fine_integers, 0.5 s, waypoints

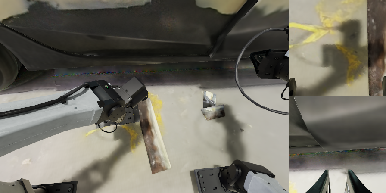R 323 -370 392, 88 -2 -47, -3 -100 -3, 21. L 239 60 172, 24 3 -97, 10 -100 -1, 98. Camera 57 2 670, 47 -8 -88, -8 -100 5
32259,-37025,39246,-26898,709,-16068,2122,23932,5978,17215,-30959,-1515,-3810,9820

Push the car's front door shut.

35418,-39050,40017,-25370,219,-18411,588,23652,42,13024,-30983,-2092,-3386,9820
